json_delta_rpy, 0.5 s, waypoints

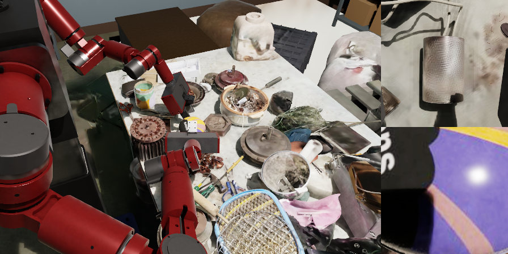R 415 -175 169, 34 76 -55, 91 -41 0, 78. L 483 9 89, 36 -25 -90, -57 -82 0, 41. Camera 131 -800 849, 30 67 -68, 91 -41 0

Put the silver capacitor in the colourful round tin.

{"right": {"position": {"x": 0.1, "y": 0.0, "z": 0.1}, "rotation": {"roll": -0.1, "pitch": 0.0, "yaw": 0.0}, "grip": 0.86}, "left": {"position": {"x": 12.0, "y": -9.5, "z": -67.5}, "rotation": {"roll": -0.3, "pitch": -0.3, "yaw": -1.1}, "grip": 0.52}}
